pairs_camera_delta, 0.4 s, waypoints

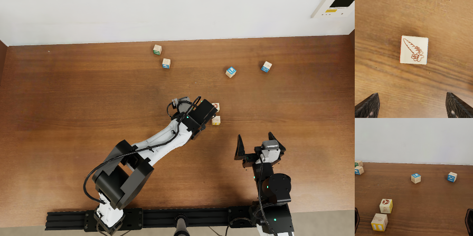R 251 62 768, -8 -90 43, 100 -8 2, 100. L 39 17 916, -2 -9 100, 95 -32 -1, 65. Camera 929, 0 -33 -94

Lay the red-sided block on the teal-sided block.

L: position x=-8 y=-11 z=-2 rotation rx=+16.0 ry=-8.2 rz=+6.0 grip=+1
